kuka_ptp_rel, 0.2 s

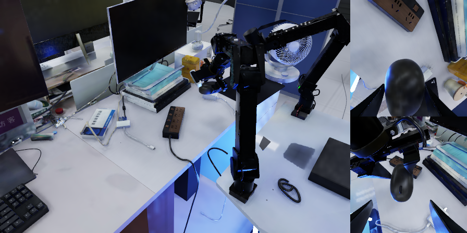R joints 23 71 46 -8 -34 -21, 296 -69 191, 39 78 -48, 89 -45 -1, 88. L joints -46 106 95 -58 -12 -107, 325 17 153, 34 -12 -93, 84 -42 36, 60. Camera -193 900 742, 50 -63 -59, -78 -63 1

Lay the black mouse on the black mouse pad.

R: PTP_REL {A1 -0.06, A2 0.01, A3 0.10, A4 -0.13, A5 -0.04, A6 -0.03}
L: PTP_REL {A1 -0.04, A2 -0.11, A3 -0.15, A4 0.02, A5 -0.22, A6 -0.32}
L: GRIP(19.1)
